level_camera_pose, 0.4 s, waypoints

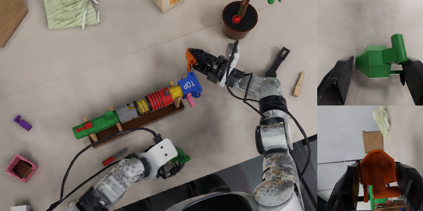R 87 847 394, -85 5 52, 0 100 -9, 40. L 44 916 145, 69 64 33, 49 -8 -87, 54. Camera 940, 0 96 30, 100 0 0
R522712348415505552500600491040 L511729286569564533549492413054

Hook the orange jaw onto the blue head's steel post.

R522712348415505552500600491000 L511733286569564534550493414013
